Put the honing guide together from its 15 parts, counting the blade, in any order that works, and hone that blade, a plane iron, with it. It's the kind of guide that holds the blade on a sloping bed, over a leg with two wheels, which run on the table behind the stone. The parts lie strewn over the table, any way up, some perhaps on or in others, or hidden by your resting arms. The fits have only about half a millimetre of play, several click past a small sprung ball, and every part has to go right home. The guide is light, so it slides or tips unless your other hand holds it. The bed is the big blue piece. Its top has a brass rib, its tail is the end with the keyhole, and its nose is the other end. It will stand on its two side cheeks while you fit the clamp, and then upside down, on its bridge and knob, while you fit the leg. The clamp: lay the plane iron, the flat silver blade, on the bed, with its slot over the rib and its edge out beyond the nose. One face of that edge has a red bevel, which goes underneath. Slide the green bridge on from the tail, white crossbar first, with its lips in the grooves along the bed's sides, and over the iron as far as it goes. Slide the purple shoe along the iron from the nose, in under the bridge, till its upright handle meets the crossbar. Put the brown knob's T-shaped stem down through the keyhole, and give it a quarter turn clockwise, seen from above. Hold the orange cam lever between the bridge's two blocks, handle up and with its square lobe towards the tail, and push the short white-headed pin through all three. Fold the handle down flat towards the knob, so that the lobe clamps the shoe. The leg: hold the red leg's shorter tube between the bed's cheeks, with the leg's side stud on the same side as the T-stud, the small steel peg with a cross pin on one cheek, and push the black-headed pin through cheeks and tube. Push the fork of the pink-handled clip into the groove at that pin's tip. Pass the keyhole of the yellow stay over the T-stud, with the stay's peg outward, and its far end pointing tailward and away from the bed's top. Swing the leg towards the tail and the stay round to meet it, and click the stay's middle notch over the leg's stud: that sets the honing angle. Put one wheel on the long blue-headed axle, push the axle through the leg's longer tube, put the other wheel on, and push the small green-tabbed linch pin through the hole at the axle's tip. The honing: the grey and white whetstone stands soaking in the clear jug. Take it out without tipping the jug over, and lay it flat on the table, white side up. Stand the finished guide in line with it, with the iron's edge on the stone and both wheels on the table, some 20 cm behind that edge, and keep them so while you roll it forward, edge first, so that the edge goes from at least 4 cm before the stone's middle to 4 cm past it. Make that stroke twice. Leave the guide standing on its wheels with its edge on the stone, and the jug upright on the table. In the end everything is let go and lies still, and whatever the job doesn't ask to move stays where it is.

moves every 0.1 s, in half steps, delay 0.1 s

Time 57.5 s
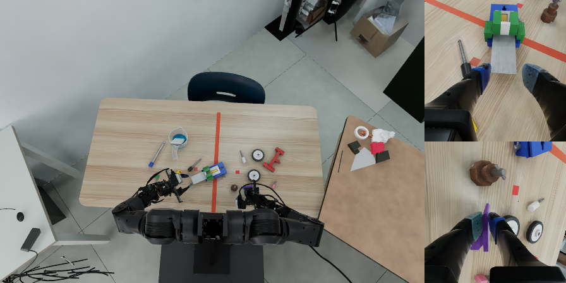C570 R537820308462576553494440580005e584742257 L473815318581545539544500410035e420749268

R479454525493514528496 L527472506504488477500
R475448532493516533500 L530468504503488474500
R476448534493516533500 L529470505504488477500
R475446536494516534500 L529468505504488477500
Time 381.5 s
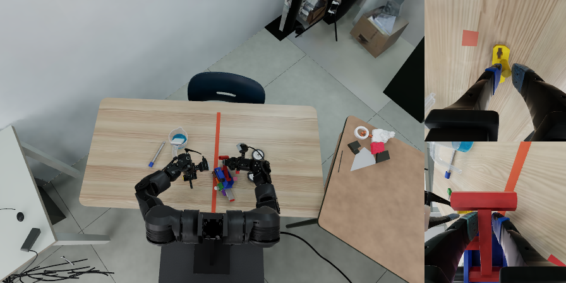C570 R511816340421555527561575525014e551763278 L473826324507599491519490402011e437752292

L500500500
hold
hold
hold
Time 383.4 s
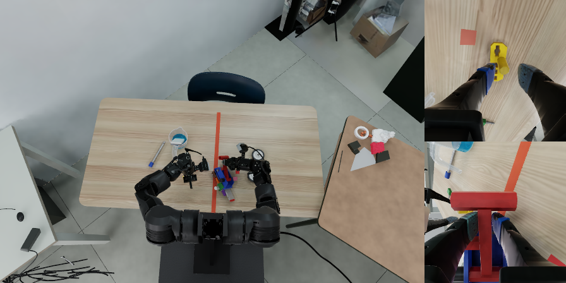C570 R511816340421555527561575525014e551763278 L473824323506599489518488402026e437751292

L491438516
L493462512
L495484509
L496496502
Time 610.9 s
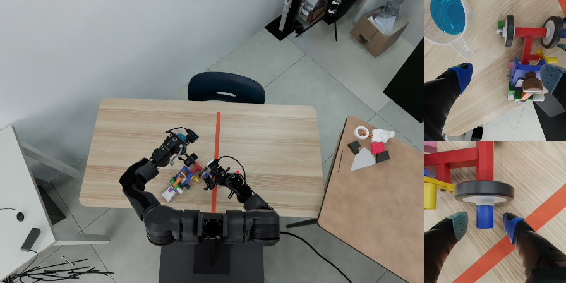C570 R491826325440574530568528568040e550766270 L467794343507599511571503430079e428738297

R499498502501498498460
R499498502500498500460
R499498502500500500475
R500500500500500500483
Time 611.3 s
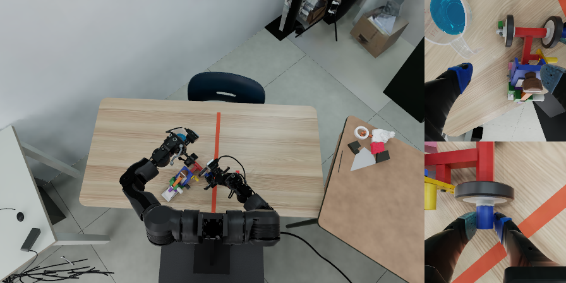C570 R491826325440574530568527568018e550766270 L467794343507599511571503430079e428738297

R500500500500500500483
R500500500500500500483
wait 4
R503500499510500490490
R504502500521502480490
R503500499523502476490
R501500498522502478490
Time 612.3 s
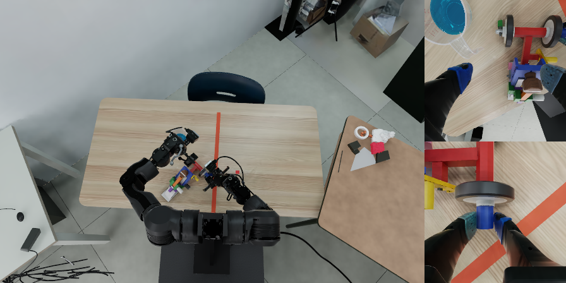C570 R491826325447576537569514571018e550766269 L467794343507599511571503430079e428738297

R501500498524502479490
R501500498525502477490
R501500498523502476490
R499500497522502478490
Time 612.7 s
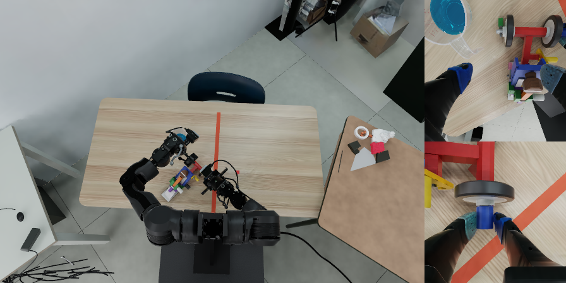C570 R492826326460576551570489570018e549766267 L467794343507599511571503430079e428738297

R499500497525502477490
R501500498525502477490
R498500499522502478490
R498500499522500478490
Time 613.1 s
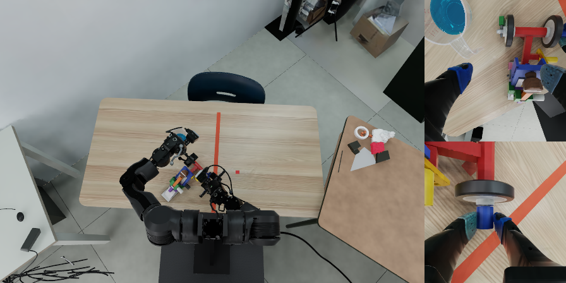C570 R492826326474572564567466566018e546767265 L467794343507599511571503430079e428738297

R498500499525500477490
R500500500525502477490
R498500499525502477490
R498500499523502476490
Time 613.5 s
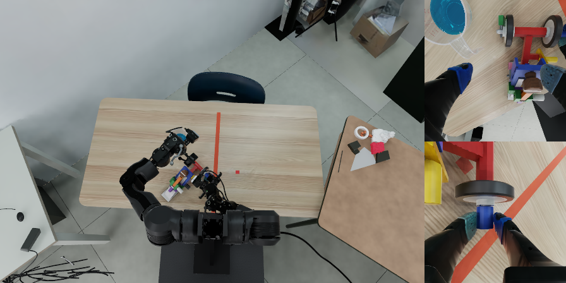C570 R492826326486563576560444558018e542768265 L467794343507599511571503430079e428738297

R499500497512500486490
R498500496
hold
hold
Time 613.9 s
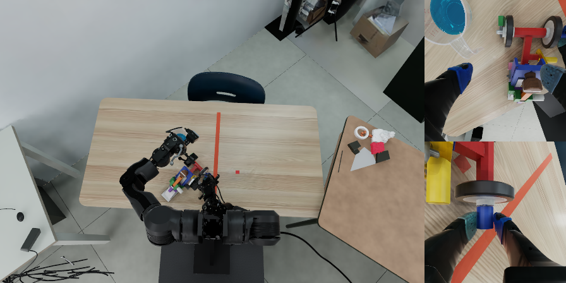C570 R492826326491558581555435553018e539768265 L467794343507599511571503430079e428738297

R501502498500500500516
R501502498500500500516
R501502498500500500512
hold
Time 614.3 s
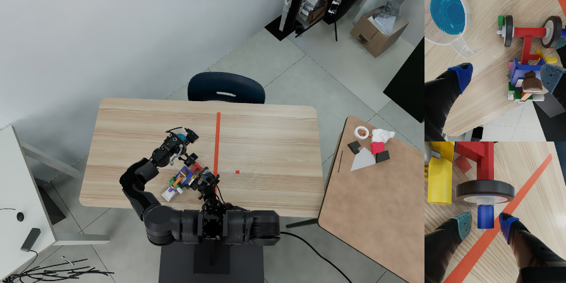C570 R492826326490558581555435553031e539768265 L467794343507599511571503430079e428738297

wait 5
R504486481
R508474463
R504470449
R500500500500500500500
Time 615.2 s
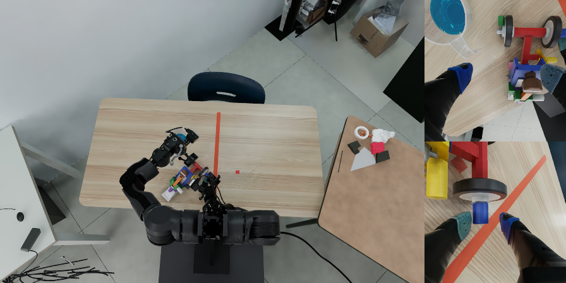C570 R493823325492556582555434551032e541768264 L467794343507599511571503430079e428738297

R500500500500500500500
hold
R498492499
R498500496
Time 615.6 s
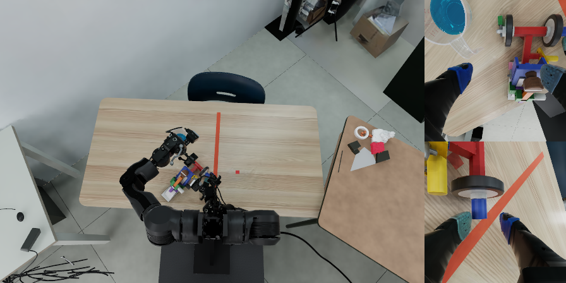C570 R494822325493556582555433550032e542768264 L467794343507599511571503430079e428738297

R498500496
R489478512508486507500
R481456528517474514500
R486446536522470515500
R491442536523470513500e536494498
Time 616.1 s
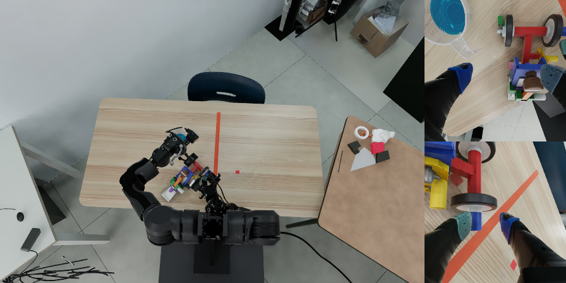C570 R491816327479549585554433552032e546767264 L467794343507599511571503430079e428738297

R489442531521470512500e533494496
R497444526519472511500
R496448519520470509500
R497446517521468508500
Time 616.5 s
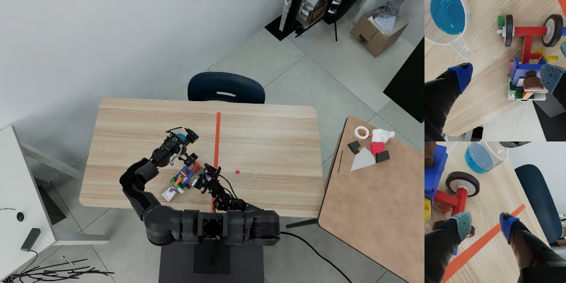C570 R487805332456533583548430553032e553766265 L467794343507599511571503430079e428738297

R497446510519466507500
R498448508518466506500
R500452500516466505500
R500454496516464505500
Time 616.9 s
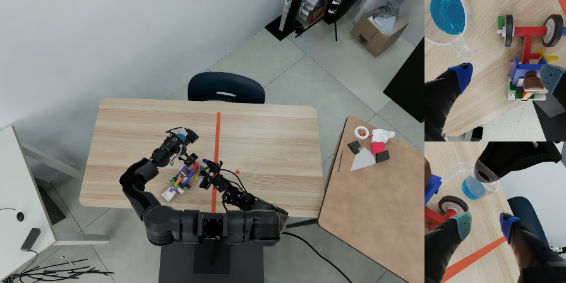C570 R486794333435520573539426555032e560762269 L467794343507599511571503430079e428738297

R505460491515464502500
R509464489513464501500
R513466482511462502500
R516468479509462501500
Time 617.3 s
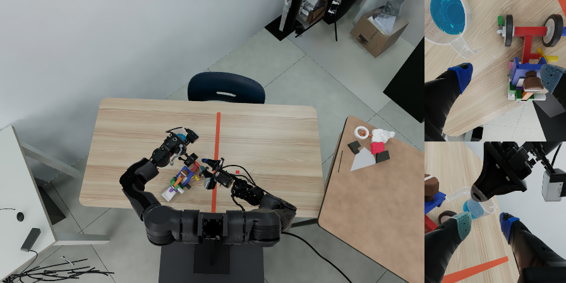C570 R485786330417511554526422556032e567757273 L467794343507599511571503430079e428738297

R524474479506462497500
R527476477505462499500
R536478477502462497500
R542484476499464495500
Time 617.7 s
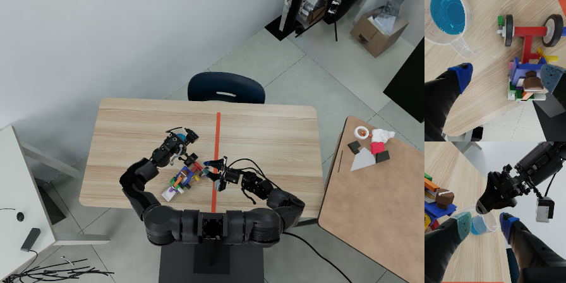C570 R489781324404508528510420559032e573752276 L467794343507599511571503430079e428738297

R551482479496464495500
R556482479490464497500
R563480488488468497500
R559478494488474497500
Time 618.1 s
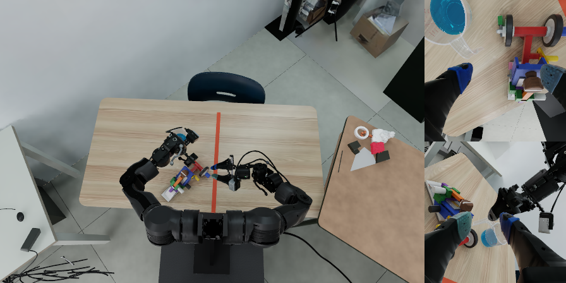C570 R498777317400510500492423563032e577746279 L467794343507599511571503430079e428738297

R547482499490482497500
R536484502492488498500e504492500
R531486502491492499500e503496499
R527486506493494500500
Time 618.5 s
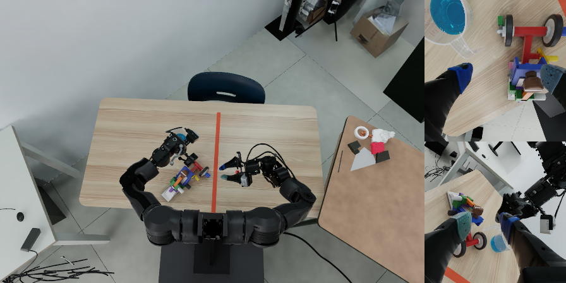C570 R507773316402510486483428567032e579742281 L467794343507599511571503430079e428738297

R523490504494494499500
R519492504494496499500
R515494502494496499500
R515494502
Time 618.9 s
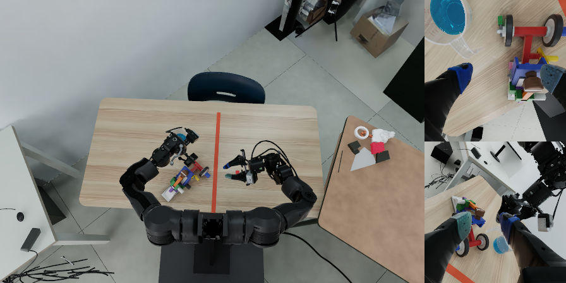C570 R511771316402508481481432570032e579741281 L467794343507599511571503430079e428738297

R515492502497496498500
R517494503496496500500
R510496503
R503500502
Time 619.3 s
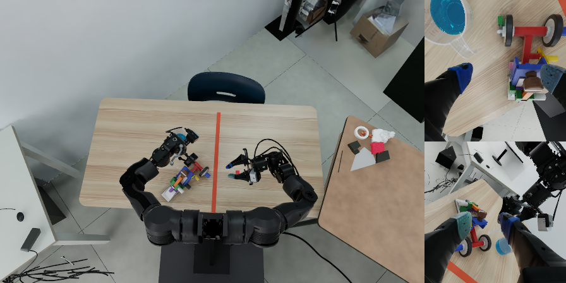C570 R513770316403507478479433572032e580740282 L467794343507599511571503430079e428738297

hold
hold
L497488473496500502500
L497474445493500505500
L493470436492500507500
